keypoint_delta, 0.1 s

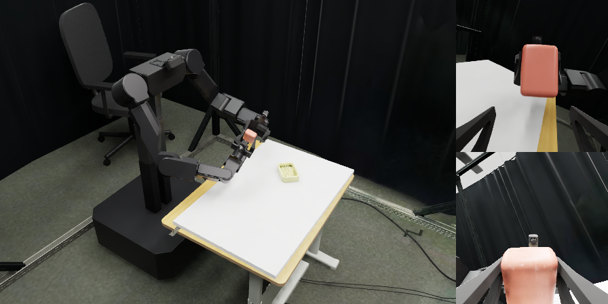R 103 1004 1606, 49 -50 71, 87 37 -34, 55. L 121 1054 1680, -30 -8 -95, -87 -38 31, 86. Camera 1225, 0 56 83, 100 0 0

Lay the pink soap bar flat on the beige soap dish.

R499501502510504496493497503 L499493509502494503494489502
